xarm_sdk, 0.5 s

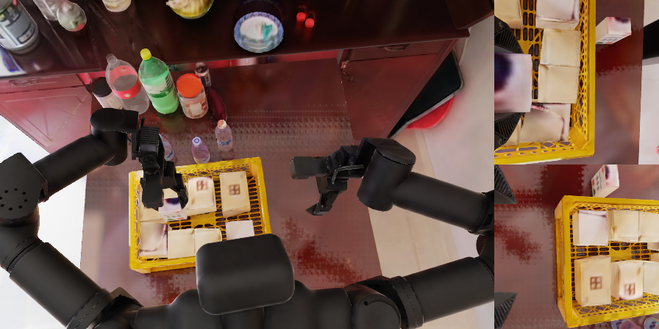R 312 -189 305, 0 34 -94, 100 0 0, 96. L 329 190 251, -34 -1 -94, -2 100 0, 62. Camera 17 -20 1313, 37 -2 -93, -9 -100 -2
right.set_servo_cartesian([311.6, -188.9, 305.5, 179.8, -19.9, 90.0])
right.set_gripper_position(790)
left.set_servo_cartesian([328.9, 190.5, 251.3, 180.0, -19.7, -178.8])
left.set_gripper_position(513)

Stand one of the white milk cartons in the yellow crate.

right.set_servo_cartesian([311.5, -188.9, 305.4, 179.9, -19.9, 90.0])
right.set_gripper_position(787)
left.set_servo_cartesian([328.6, 190.0, 220.6, 179.9, -19.8, -178.9])
left.set_gripper_position(457)
